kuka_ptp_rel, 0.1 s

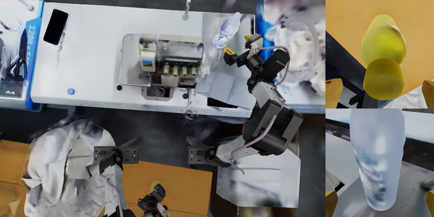R joints -26 115 59 28 -54 -22, 483 -309 424, 83 49 -26, 51 -86 -2, 94. L joints -145 126 50 -17 1 -9, -228 61 179, 4 4 -100, -70 72 0, 86. Camera 161 -9 1166, 7 1 -100, 0 -100 -1

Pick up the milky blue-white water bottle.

R: GRIP(94.0)
L: PTP_REL {A1 0.05, A2 -2.74, A3 0.28, A4 -3.77, A5 0.00, A6 0.11}
L: GRIP(93.6)
